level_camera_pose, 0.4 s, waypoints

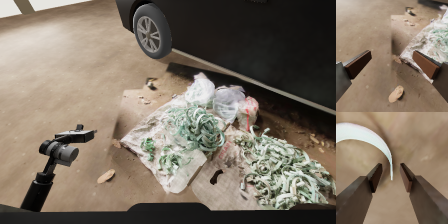R 848 1019 -170, 17 98 -1, -4 0 -100, 31. L -468 704 482, -1 69 72, 100 0 2, 74. Base. Camera 1038, -1 74 67, 100 1 0
R712755208517598499496500400031 L383676371499569572600500502074 B500500500

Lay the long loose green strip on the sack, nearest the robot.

R712755208517599499496500400000
